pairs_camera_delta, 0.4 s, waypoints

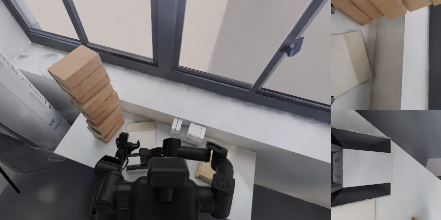R -159 349 1254, -68 44 59, -11 -85 52, 50. L -227 185 1174, 11 -39 91, 98 19 -4, 107. Camera 1325, 3 -52 -85

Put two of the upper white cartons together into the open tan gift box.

R: position x=-1 y=+4 z=+3 rotation rx=+0.4 ry=-0.6 rz=-0.6 grip=-10
